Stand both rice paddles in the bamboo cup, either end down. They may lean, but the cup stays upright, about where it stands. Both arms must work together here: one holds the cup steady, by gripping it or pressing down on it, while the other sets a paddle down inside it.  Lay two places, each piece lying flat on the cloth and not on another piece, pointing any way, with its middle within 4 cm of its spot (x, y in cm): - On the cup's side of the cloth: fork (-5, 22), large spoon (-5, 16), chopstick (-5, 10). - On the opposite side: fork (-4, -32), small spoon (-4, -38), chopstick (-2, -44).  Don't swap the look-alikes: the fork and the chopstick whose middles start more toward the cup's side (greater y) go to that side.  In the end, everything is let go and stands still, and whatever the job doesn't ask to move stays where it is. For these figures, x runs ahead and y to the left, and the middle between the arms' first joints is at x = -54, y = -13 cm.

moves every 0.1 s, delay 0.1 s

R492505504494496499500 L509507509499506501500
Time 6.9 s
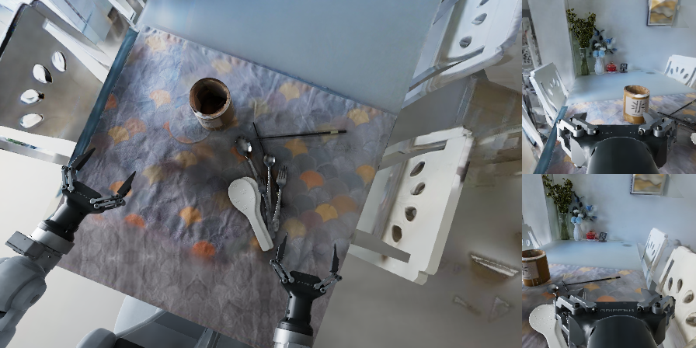C583 R523688242524530592597498475102e485661086 L418684287549526583586502449102e330658150

R483510509488493499500 L518515519498513501500
R472511517483489498492 L526525532498519503500
R464514521479485498491 L531533539498524504500
R462513524479484497488 L533535543497525504500
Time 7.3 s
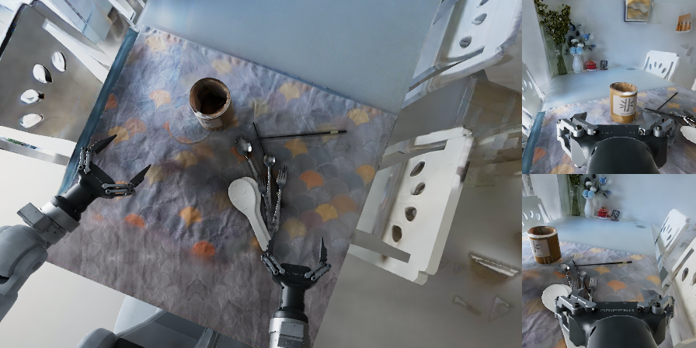C583 R513697246511554583599493491096e503662097 L431691297570529565567502426102e328663173

R464513524478484496492 L531538544496524504500
R465530515470481493490e678402636 L532537543496525504500
R473542508463481489493e639387660 L530539544496525504500
R487548505459481485491e599374673 L523533539497519503500
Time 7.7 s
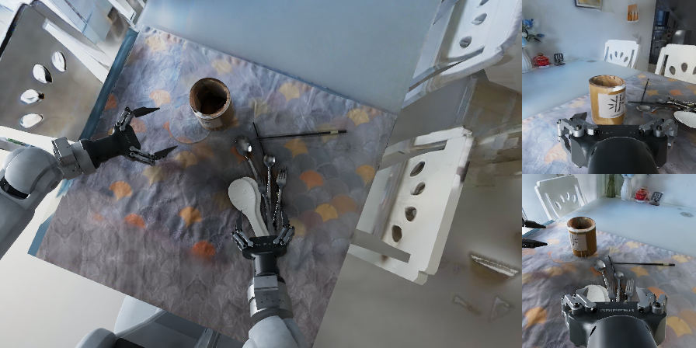C583 R490696259490566575599499514084e542652127 L448703312588534532534501406102e332666208

R495550506456481483494e563352686 L516529532497514503500
R508546506459483481493e534353671 L508519516498507502500
R522540509463486479500e508354656 L500509508
R541527510473492479500e499379612 L498505500
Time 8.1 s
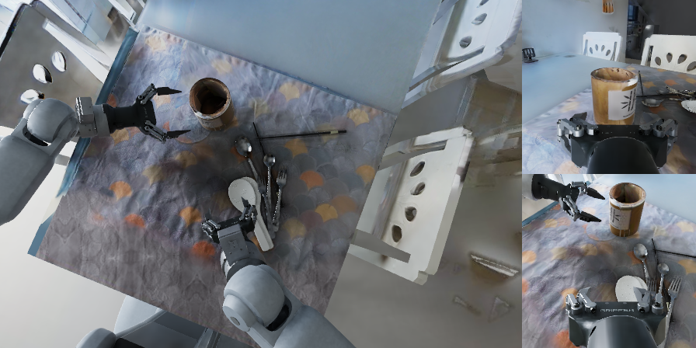C583 R472708260477586545593506536076e558629165 L452710320591537520522500402102e341665226

R550512513485498482500e495413566
R538500514497501489500e496458523
R510501502
R501502498
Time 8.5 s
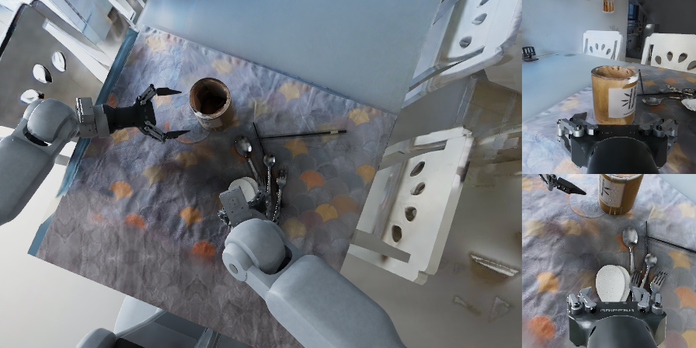C583 R485711263490594533593496537075e557606186 L452711320591537520522500402102e342665226

hold
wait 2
R498513505 L507503501
R496527510 L513506503
R496530507e488502520 L521508504
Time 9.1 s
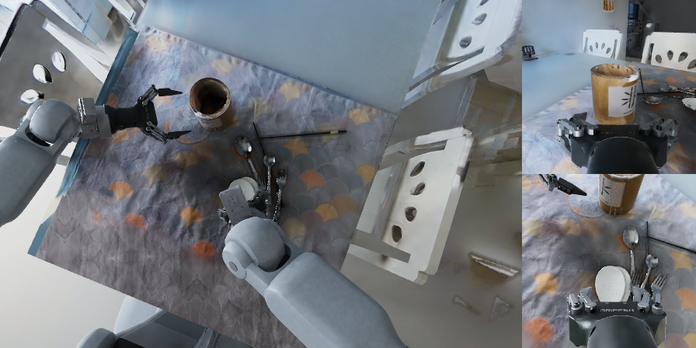C583 R484714265490594534593496538075e557607188 L453712320591537520522500402102e343665226

R498525505e489495519 L523509507
R501514505 L521506505
R502509504 L516502505
R500505502e493486512 L514500506
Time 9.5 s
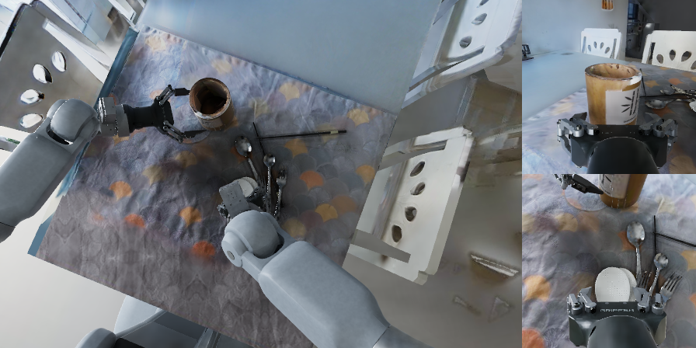C583 R483722267490594533593496538075e553607194 L462715321591537520522500402102e350667229

R500503499e492480514 L514499505
R502500500500499499460 L508499503499500500484
R501500500500499500460 L502500502499500500484
R500500500500500500460 L500500501500500500489
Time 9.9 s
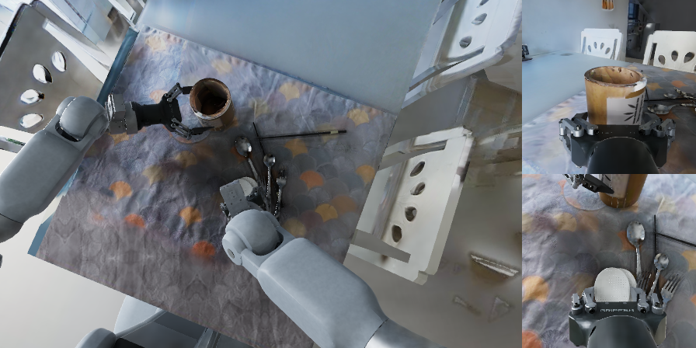C583 R483723267490594533592497538064e551603197 L466715323591537520522500402096e353667231

R501500501500500500460 L500500500500500500491
R501500501500500500460 L500500500500500500491
R501500500500500499460 L500500500500500500491
R501494500
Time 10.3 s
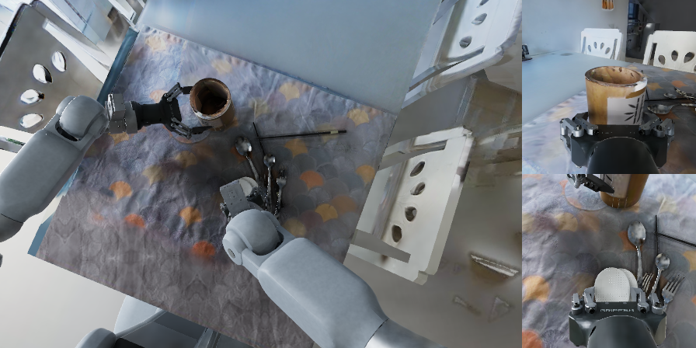C583 R483723267490594533592497538064e551602197 L466715323591537520522500402096e353667231

R500487500
R499473501
R500463501e500463500 L500501500
R499467502e497461503
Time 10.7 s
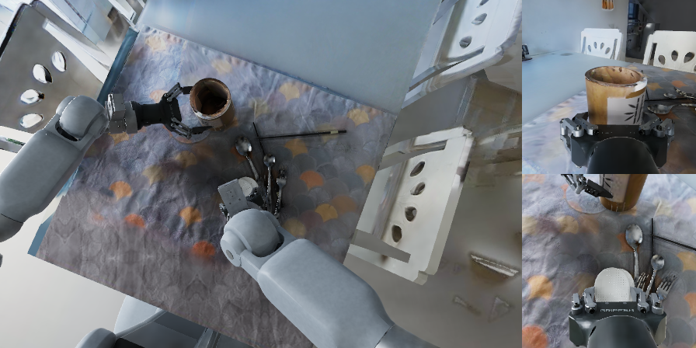C583 R483716267490594532593497538064e552598196 L466715323591537520522500402096e353667231

R501476502
R500490499
R500496500e498492501
R500499499e498494502
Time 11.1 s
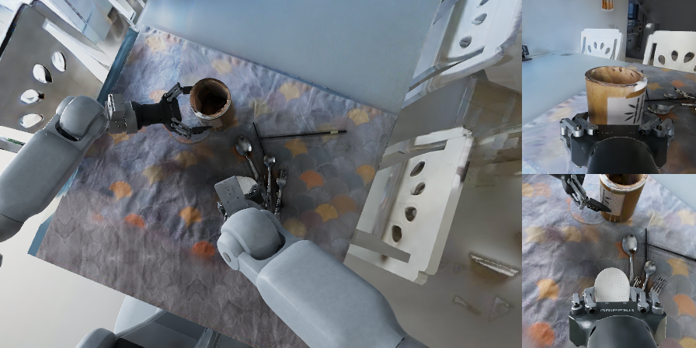C583 R484708267490594533592496538064e551589197 L466715323591537520522500402096e353667231

hold
hold
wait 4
R496490511504501502490
R492480523509502504490
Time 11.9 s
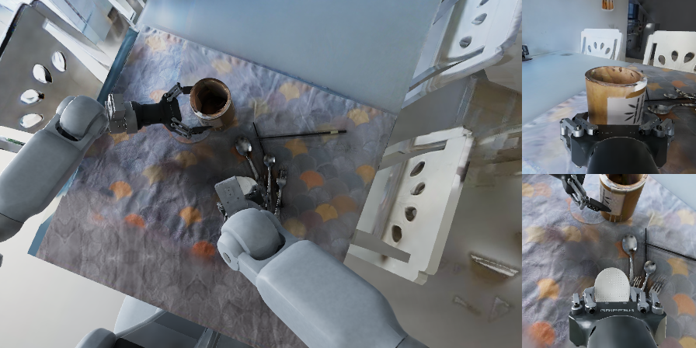C583 R483708268490594534593496538064e551587197 L466715323591537520522500402096e353667231

R489466537514503506490
R488459543517503506490e502493495
R487455547519503506490e502497497
R486456546518503507490
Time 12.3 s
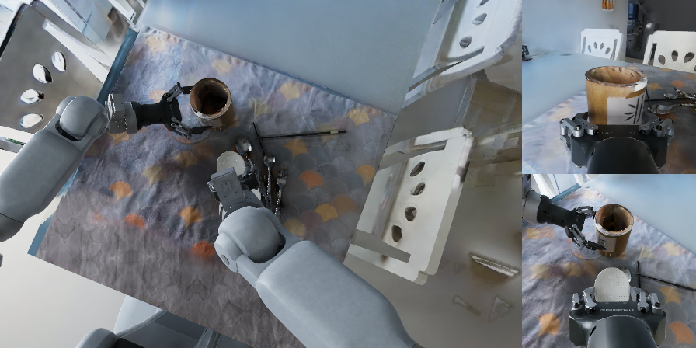C583 R478691286484581556594496533064e552586195 L466715323591537520522500402096e353667231

R486457545518503507490
R487457546518504507490
R486458546518504507490
R486458546518503507490e497520507
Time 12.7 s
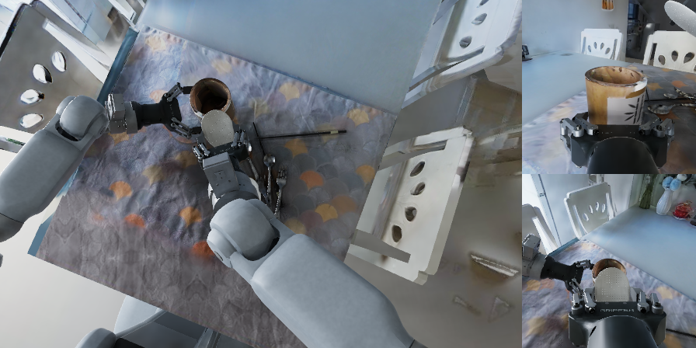C583 R473675302480564574596497528064e551588196 L466715323591537520522500402096e353667231

R487459545518503507490e495524509
R488459546518504507490
R487465548518503507490
R487470550519503507490
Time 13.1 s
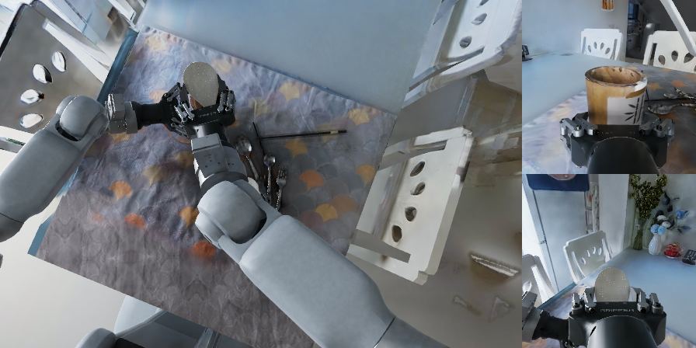C583 R466655324478535591597500523064e547597202 L466715323591537520522500402096e353667231

R491497543517502505490e479539519
R493519536515501504490e477548516
R501543516506502503490
R505550501
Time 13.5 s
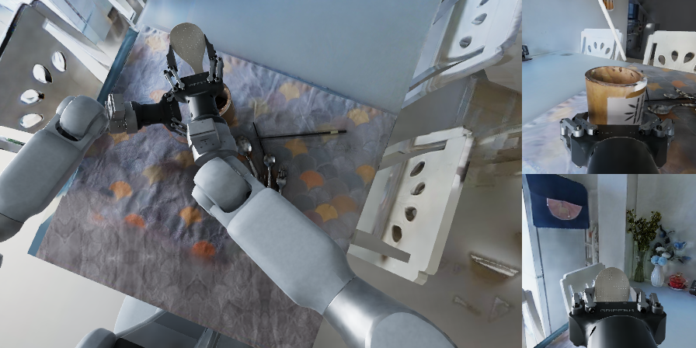C583 R462657337478515596597501522064e540609208 L466715323591537520522500402096e353667231

R505549494
R504549493e495536493
R504545493e495535491
R505540494
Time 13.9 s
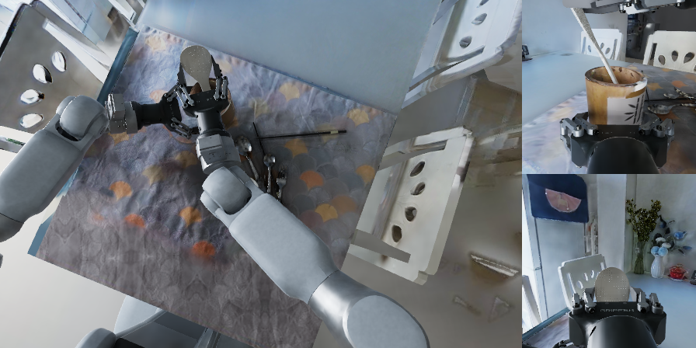C583 R463675335478514596598501522064e537621208 L466715323591537520522500402096e353667231

R505527496
R502521495
R502511497500500500519
R501505499500500500519e500507496
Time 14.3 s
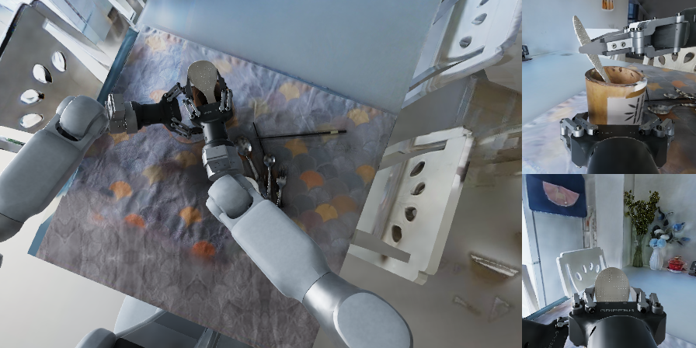C583 R464686333478515597598501522065e536628206 L466715323591537520522500402096e353667231

R501501500500500500516e501506496
R503502500500500500506
R506497489
R508493478
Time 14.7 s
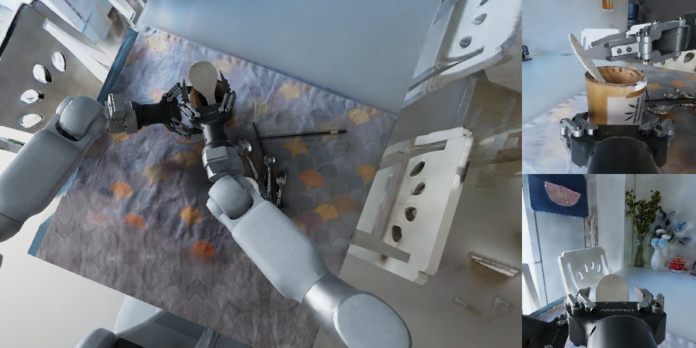C583 R464685332478514597598501522081e538628203 L466715323591537520522500402096e353667231

R512491464498503501500
R515490454496506503500
R521501455490514508500e521507471 L500500500500500500514
R526512461486521511500e511517475 L500499500500500500507
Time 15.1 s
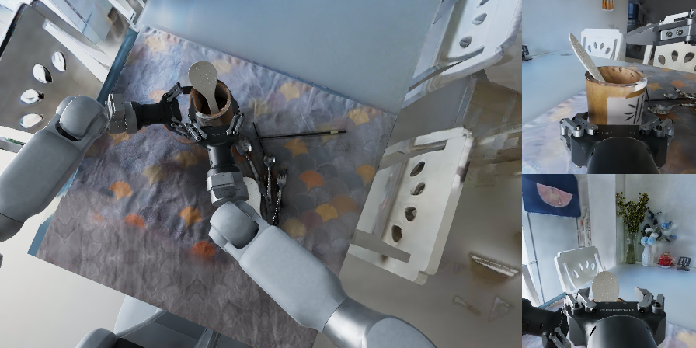C583 R473683316490520597599506509081e545628196 L466715323591537520522500402097e353667231

R525517471484524514500 L500499500500500500505
R526519481484524514500 L502493502
R529517490485524513489 L492491500
R531519492485524513489 L483489498
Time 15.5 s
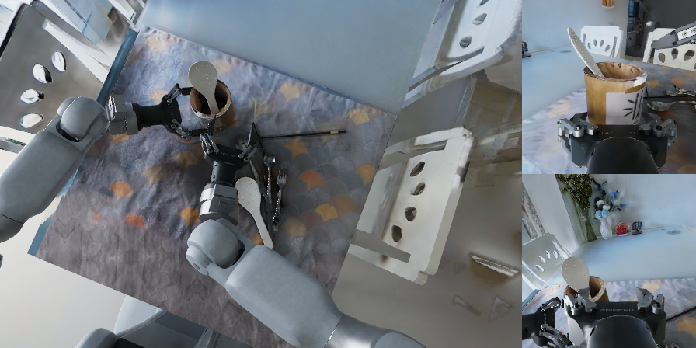C583 R483690307515541590594522475080e545633192 L465717322590538520522499402101e352667230

R534519497485525512482e487517503 L470486495
R536519499485526512487e485516506 L464483493
R537520500484526513481 L468485494
R539520502484526513487 L477485496
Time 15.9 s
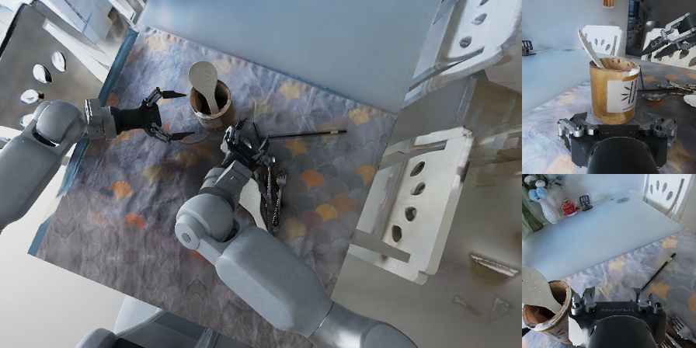C583 R496699305534565568573528437060e540638195 L452715320590539520522498402101e343666226

R541519504485526512480 L491487498
R541519504485526512486 L498489501
R542519503484527512480 L503490501
R543519502484527512486 L503491501
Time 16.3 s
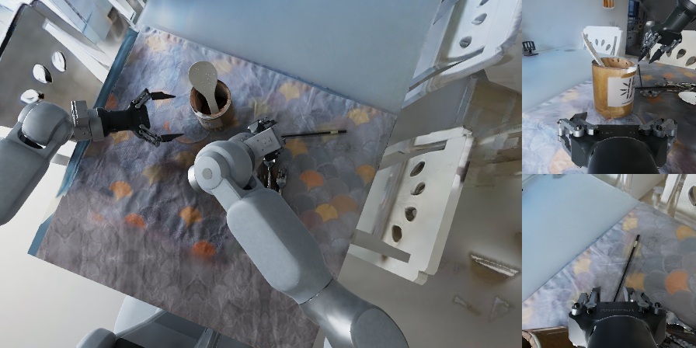C583 R512708305538587532535519408036e532637203 L447714318590539520522499402101e339664224

R537516502487523509485e482483525 L502491502
R532514501489519507491e483480524 L502491502
R521506502494510503494 L502491502
R511502500498504500500 L502491502
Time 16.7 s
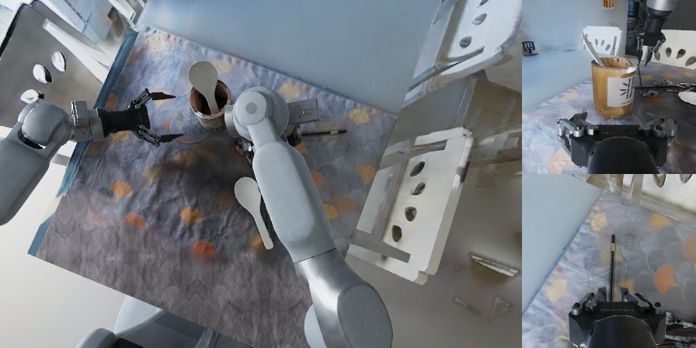C583 R524713306533594509509507401021e526633211 L447714318590539520522499402101e339664224

R502501499 L502491502
L502493501
L501496501
L500498501
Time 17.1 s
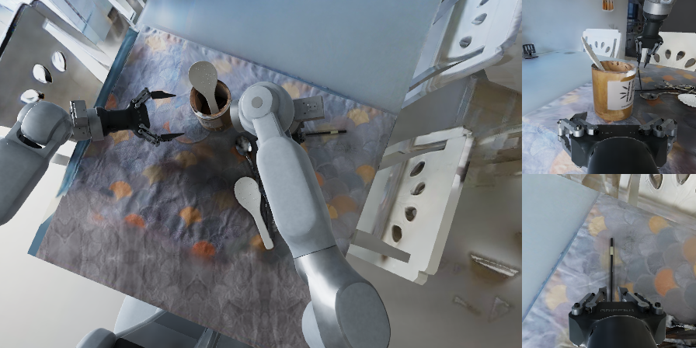C583 R524714306533594509508506401020e525633212 L448712319591538520522499402101e339664224

hold
L500498501
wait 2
R505513501
R510526503
R510529500
R508524500
